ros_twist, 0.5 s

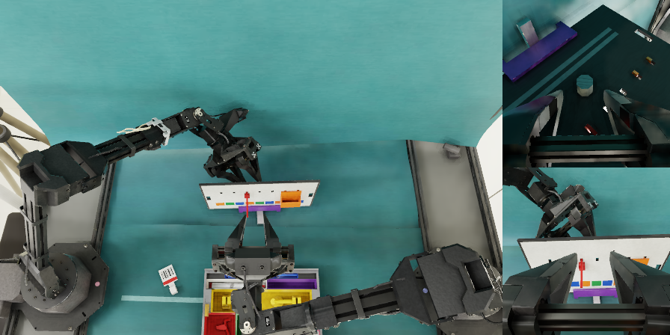R 96 10 252, 98 2 -21, 2 -100 -1, 32. L 240 21 123, -46 -62 -63, 0 -71 70, 41. Camera -147 -4 1031, 42 3 -91, 2 -100 -2

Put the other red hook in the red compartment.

right_twist: {linear: {x: 0.029, y: 0.020, z: -0.138}, angular: {x: 0.01, y: -0.24, z: 0.01}}
right_gripper: {position: 0.033}
left_twist: {linear: {x: 0.000, y: 0.000, z: 0.000}, angular: {x: 0.00, y: 0.00, z: 0.00}}
left_gripper: {position: 0.040}
